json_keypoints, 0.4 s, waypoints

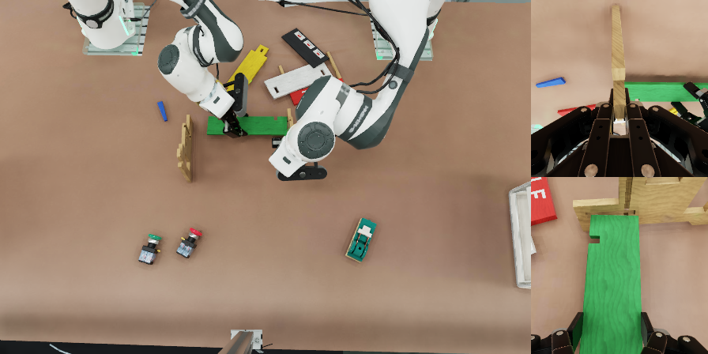R 362 -36 38, 1 46 -89, 100 -2 0, 64. L 460 112 121, -43 -3 -90, 5 -100 1, 11. Camera 891 38 1033, -34 -1 -94, -1 100 0
{"right": {"points": [360.7, -91.3, 143.9, 320.0, -34.8, 37.6, 403.8, -36.8, 37.5]}, "left": {"points": [511.2, 114.9, 229.1, 460.8, 96.2, 120.7, 459.3, 127.3, 120.5]}}

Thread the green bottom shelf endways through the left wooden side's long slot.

{"right": {"points": [359.2, -92.7, 145.5, 338.6, -37.1, 39.0, 381.9, -38.1, 38.9]}, "left": {"points": [511.2, 115.1, 229.1, 460.5, 101.9, 120.6, 459.5, 122.1, 120.5]}}
